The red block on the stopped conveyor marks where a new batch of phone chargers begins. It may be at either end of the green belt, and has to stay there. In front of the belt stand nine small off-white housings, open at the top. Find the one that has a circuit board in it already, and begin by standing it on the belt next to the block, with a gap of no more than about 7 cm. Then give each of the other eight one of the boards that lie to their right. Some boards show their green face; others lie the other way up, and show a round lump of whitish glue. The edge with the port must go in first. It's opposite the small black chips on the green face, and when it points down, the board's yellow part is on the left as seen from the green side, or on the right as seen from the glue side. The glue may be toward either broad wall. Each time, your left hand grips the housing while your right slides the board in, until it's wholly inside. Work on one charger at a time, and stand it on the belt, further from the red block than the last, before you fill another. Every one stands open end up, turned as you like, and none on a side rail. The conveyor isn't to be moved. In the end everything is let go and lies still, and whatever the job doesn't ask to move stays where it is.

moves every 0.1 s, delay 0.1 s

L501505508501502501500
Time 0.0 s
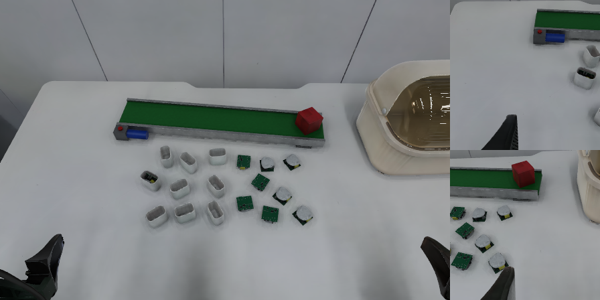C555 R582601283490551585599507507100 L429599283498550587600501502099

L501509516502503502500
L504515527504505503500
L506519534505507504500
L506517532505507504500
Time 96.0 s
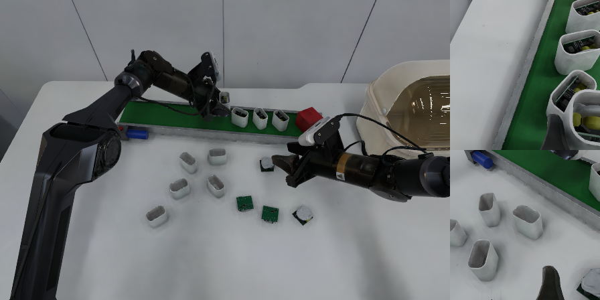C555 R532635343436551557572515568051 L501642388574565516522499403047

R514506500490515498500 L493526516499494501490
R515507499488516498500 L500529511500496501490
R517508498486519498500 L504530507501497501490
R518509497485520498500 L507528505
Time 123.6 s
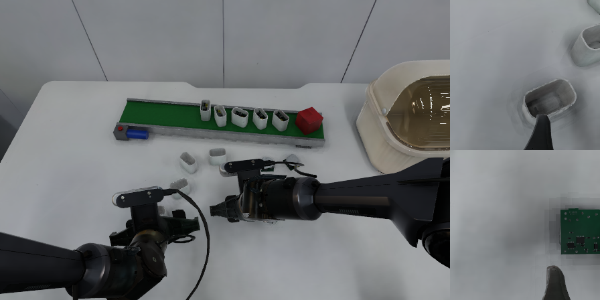C555 R512658320496594534599499513046 L465649312492573568598496517062

R502499504 L487506501510491509500
R502499504 L489504503509492506500
R502499505 L494502506507494503500
R502499505 L497502507506496501500
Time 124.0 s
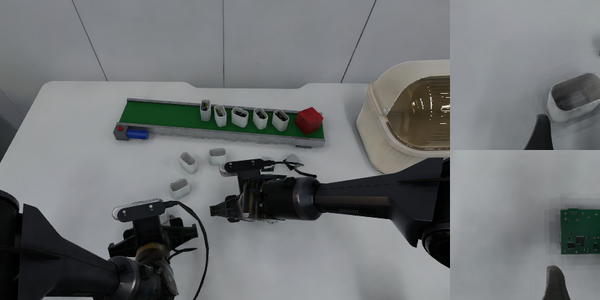C555 R512658320496594534599499513046 L462653310480568571597503525062

R502498504 L498503508504498501500
R501499503 L499503509504499501500
R501499503 L500502509504499501500
R501499503 L500500508504500500500
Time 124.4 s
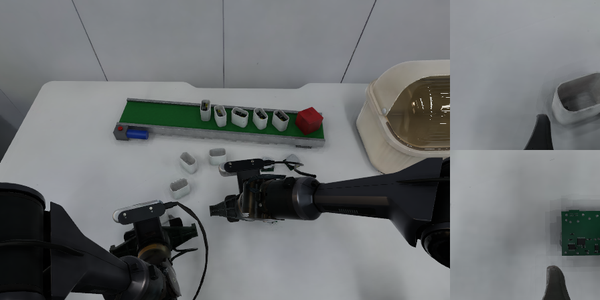C555 R511658320496594535599499513046 L461655311477567571596503528062

R502499503 L500498507503500500500
R502499503 L500497506503500501500
R502499503 L500497505503501502500
R502499502 L500497504503501502500
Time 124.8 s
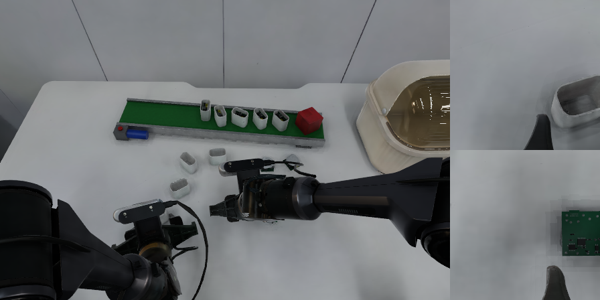C555 R511658320496594535599499513046 L461655312477566571596502529062

R502499502 L500497504503501502500
R501499502 L500497504503501502500
R501499502 L499497505503501501500
R501499502 L499497505503500501500
R501499502 L499497504503500502500
R502499502 L500497504503501502500
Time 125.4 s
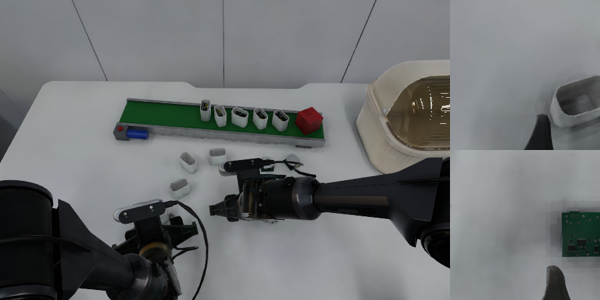C555 R511657320496594535599499513046 L461655312478566571596502529062

R502500501 L499497504503501502500
L499497505503501502500
L499497504503500502500
L499497504503500502500
L499497504503500502500
R502507503 L498504509503500502500
R502513506 L497512514503499502500
R501521508 L496519519504499501500
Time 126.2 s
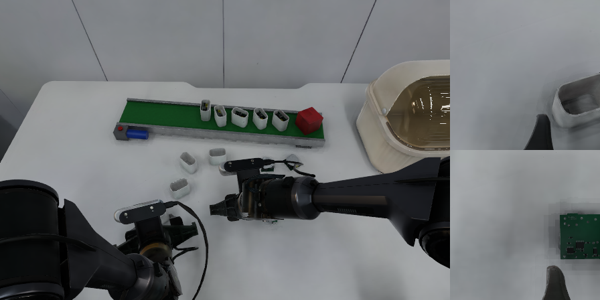C555 R512658321498594535599498512046 L460657312476566571596503529062

R500525509 L497523521504499500500
R497521508 L499520518503500500500
R497516506 L500514515503501500500
R497509503 L501507512503502500500
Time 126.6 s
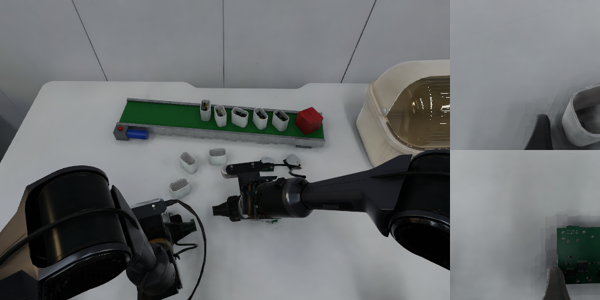C555 R513666324499594535599497512046 L459665316474566570595503532062

R498505502 L501502509504501500500
R497502501 L502499507504501500500
R497500500 L501497506504501500500
R497500500 L501496506504501501493
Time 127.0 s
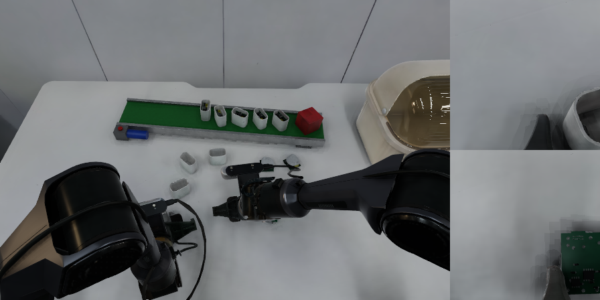C555 R513668324499594535599497512046 L459667318475567570595503532062

R497500500 L501496506503502501493
R497500500 L501496506503502501500
R497500500 L501497505503501501500
R497500500 L501497505503502501500
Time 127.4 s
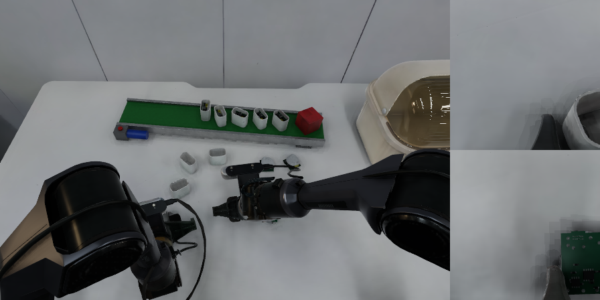C555 R513668324499594535599497512046 L459667318475567570595502532056

R498500500 L501497505503502501500
R498500500500500501460 L501496505503502501460
R499500500500500500460 L501496505503501501460
R500500500500500500463 L500497505503501501460
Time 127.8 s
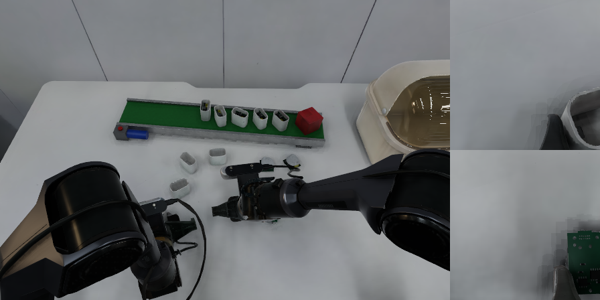C555 R512668324498594535599498512038 L459667318475567570595502531048

R500499500500500500463 L500497505503501501460
R500500500500500500463 L501497505503501501460
R500490501 L501487505503501501490
R499480501 L501478505503501501490
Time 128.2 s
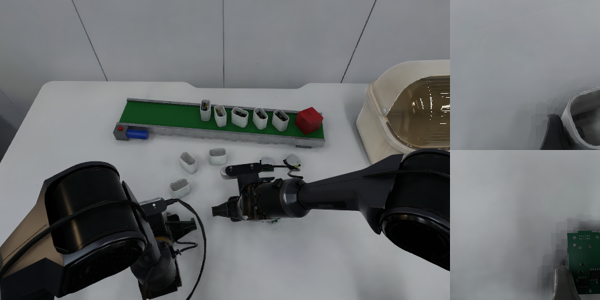C555 R512668324498594535599498512037 L459667318475567570595502531048

R498464500498502502490 L501460505503502502490
R498450498497505504490 L499447503503502502490
R496454495492510507490 L500453503503509506490
R494463492488513510490 L501465504504515509490
